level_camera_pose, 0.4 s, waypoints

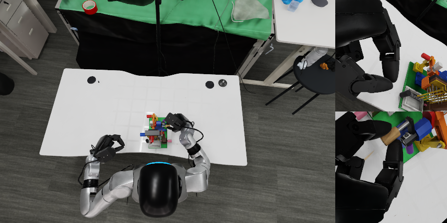R 1 979 286, -71 67 -21, -2 28 96, 13, tips 5 76 131, 4 97 126, -42 45 65. L -230 927 168, 71 71 -5, -16 9 -98, 0, tips 17 -83 121, 16 -87 126, -36 -43 61. Camera 1091, 0 93 36, 100 0 0
R500745321429567479498528596013t500500500i500500500m500500500 L442732292571571495484509402000t500500500i500500500m500500500

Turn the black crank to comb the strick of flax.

R500751320429568481499526597000
